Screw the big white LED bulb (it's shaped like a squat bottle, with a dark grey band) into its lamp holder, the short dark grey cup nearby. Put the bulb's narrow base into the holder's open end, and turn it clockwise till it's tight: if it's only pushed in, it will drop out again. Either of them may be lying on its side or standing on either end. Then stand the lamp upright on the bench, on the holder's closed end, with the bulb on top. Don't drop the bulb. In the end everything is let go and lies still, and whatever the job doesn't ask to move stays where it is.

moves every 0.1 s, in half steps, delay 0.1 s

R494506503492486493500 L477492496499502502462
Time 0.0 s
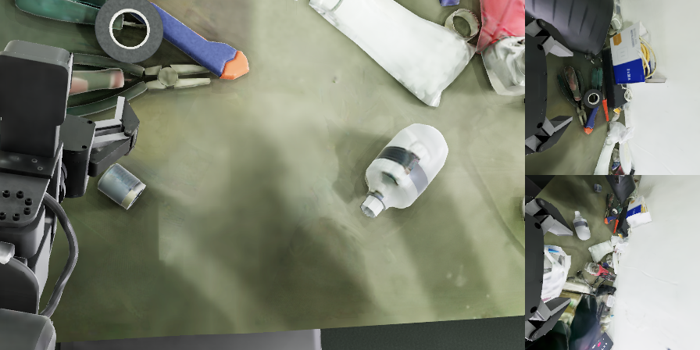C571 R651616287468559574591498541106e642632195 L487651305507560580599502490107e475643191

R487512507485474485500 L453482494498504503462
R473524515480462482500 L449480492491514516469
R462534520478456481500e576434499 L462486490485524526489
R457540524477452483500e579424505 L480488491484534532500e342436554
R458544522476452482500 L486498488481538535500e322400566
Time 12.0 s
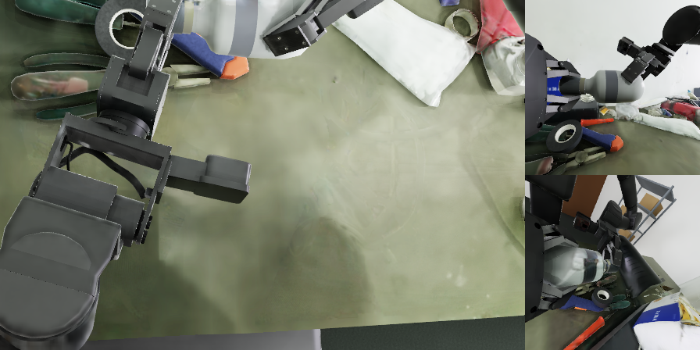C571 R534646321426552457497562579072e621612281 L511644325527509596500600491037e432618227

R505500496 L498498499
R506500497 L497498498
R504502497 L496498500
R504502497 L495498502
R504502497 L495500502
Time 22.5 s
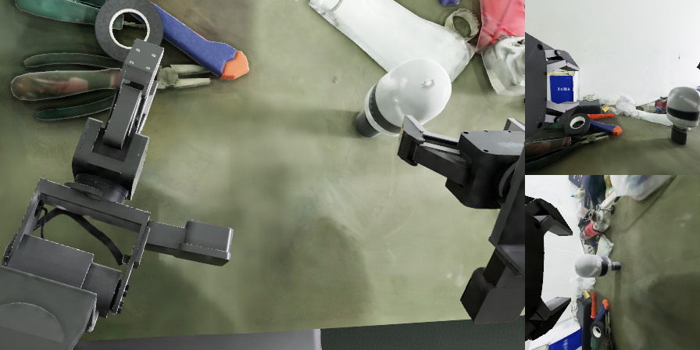C571 R582638299498575566400501496106e668591253 L507643310528508596500600492064e426611219

done
